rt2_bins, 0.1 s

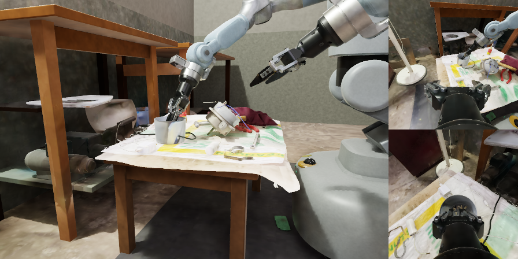R 598 170 52, 23 50 -84, 76 -63 -16, 17. L 291 324 204, 77 -23 -59, -27 -96 3, 104. Camera 237 983 230, 31 -93 -20, -95 -31 -1

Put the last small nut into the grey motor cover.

0 126 117 142 128 128 128 212 128 128 128 128 128 128 0
